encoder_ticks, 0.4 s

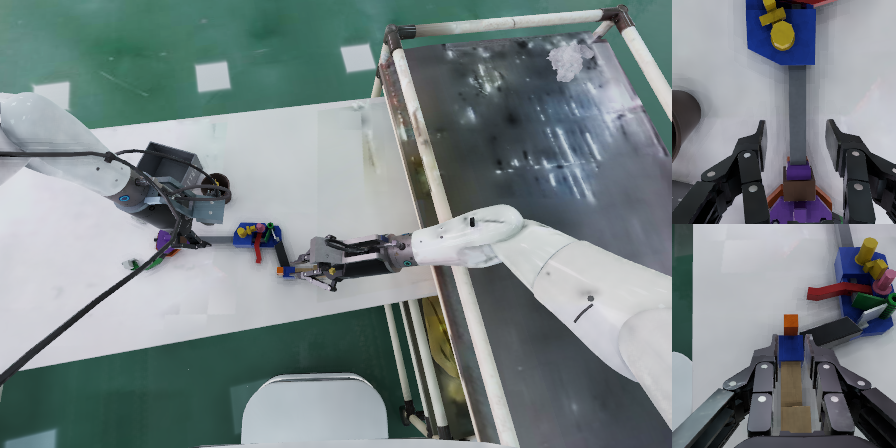R joints 63 -65 -66 45 -60 -50 -23, 278 49 72, 0 77 -63, 100 -1 -1, 21. L joints -83 56 71 -53 101 64 -11, 363 259 58, 0 -17 -98, -100 1 0, 48. Camera 138 0 809, 32 -6 -95, -2 -100 5
2766,1313,1292,2559,1360,1474,1783,21,1103,2684,2855,1449,3201,2777,1920,48

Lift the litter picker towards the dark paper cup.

2766,1313,1292,2560,1360,1474,1784,21,1126,2707,2854,1495,3201,2746,1940,38
